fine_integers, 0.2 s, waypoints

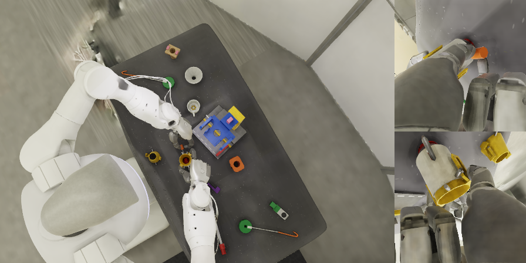R 370 -8 78, -19 45 -87, -92 -39 0, 67, tips -56 -59 199, -55 -139 198, -23 -77 97, -4 -81 91, 15 -88 82. L 385 61 41, -42 -40 -81, 91 -26 -34, 14, tips -41 86 194, -40 107 193, -21 75 100, -1 76 94, 18 83 84. Camera 385 -87 1322, 8 14 -99, 87 -50 0
37035,-803,7780,-23329,15391,6138,6683,-5603,-5926,19897,-5486,-13937,19770,-2312,-7745,9670,-356,-8051,9077,1548,-8770,8195,38538,6101,4104,22687,18825,-9416,1417,-4060,8567,19394,-3982,10721,19290,-2059,7541,10047,-102,7608,9423,1817,8282,8445

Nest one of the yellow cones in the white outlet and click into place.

36973,-803,7772,-24417,14033,6430,2353,-5601,-5923,19898,-5468,-13890,19773,-2312,-7745,9670,-355,-8050,9077,1548,-8770,8195,38555,6127,4087,22682,18852,-9395,1355,-4087,8518,19422,-3961,10657,19260,-2058,7541,10048,-101,7606,9426,1816,8282,8445
